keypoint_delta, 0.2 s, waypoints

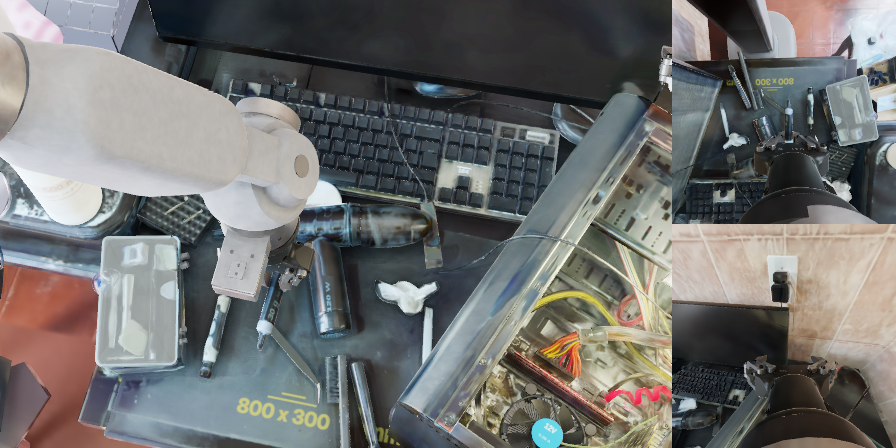R 375 685 490, 4 61 79, 100 -1 -5, 102. L -69 915 326, 0 100 0, -97 0 22, 17. Camera 975, 0 91 40, 100 0 0

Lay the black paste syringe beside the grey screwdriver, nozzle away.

L501499499516500496482501504
